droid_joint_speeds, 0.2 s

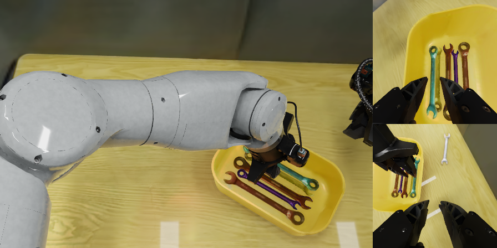R joints 27 -26 -44 -95 53 38 46, 435 -298 138, 13 23 -96, 86 -50 0, 26. L joints -2 -93 34 -70 -46 14 -37, 396 -176 42, -2 -39 -92, -82 54 -21, 26. Camera 105 19 805, 45 0 -89, -1 -100 0

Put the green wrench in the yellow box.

[0.00, 0.00, 0.00, 0.00, 0.00, 0.00, 0.00, 0.66, -0.33, 0.53, -0.25, -0.72, -0.52, 0.81, 0.15, 0.66]
